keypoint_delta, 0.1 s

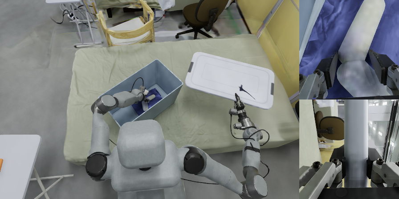R 578 1141 615, -8 0 100, 0 -100 0, 22. L -63 1459 743, 20 93 31, 87 -2 -50, 46. Camera 1530, -2 89 46, 100 2 0

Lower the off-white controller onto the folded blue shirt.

R500500500500478500500522500 L500515502461500524540498478
